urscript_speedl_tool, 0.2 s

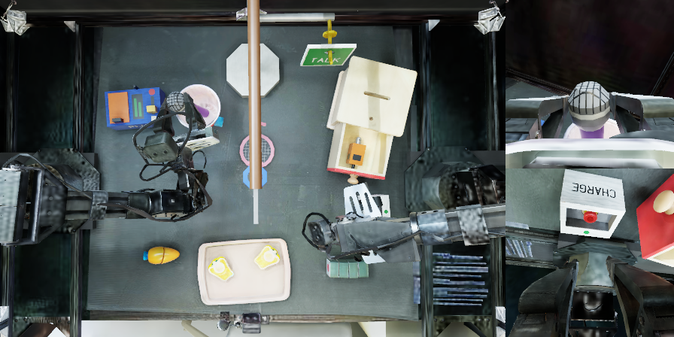R 272 737 -70, 52 85 7, -24 6 97, 27. L -158 703 168, -17 11 98, 95 -26 19, 37. Camera 861, 0 100 4, 100 0 0

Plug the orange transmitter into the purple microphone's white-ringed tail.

speedl(in_tool([-0.045, 0.025, -0.039, -0.19, 0.21, -0.62]), a=5) # right
rq_move(118) # right
speedl(in_tool([0.138, 0.034, -0.013, -0.02, -0.03, -0.01]), a=5) # left
rq_move(254) # left
